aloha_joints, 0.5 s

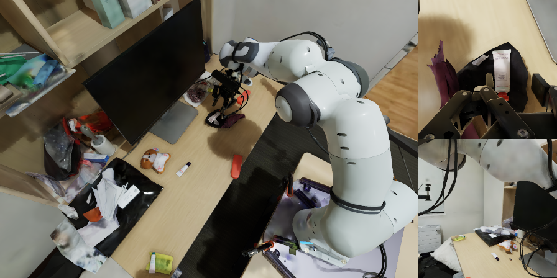R joints -29 48 -8 -83 41 110 48, 604 -268 91, 12 57 -81, 97 -22 -1, 49. Camera 291 279 921, 26 -39 -88, -83 -56 0
[-0.504, 0.830, -0.134, -1.457, 0.715, 1.914, 0.831, 0.56]

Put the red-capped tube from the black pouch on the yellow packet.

[-0.499, 0.820, -0.128, -1.496, 0.725, 1.951, 0.821, 0.57]
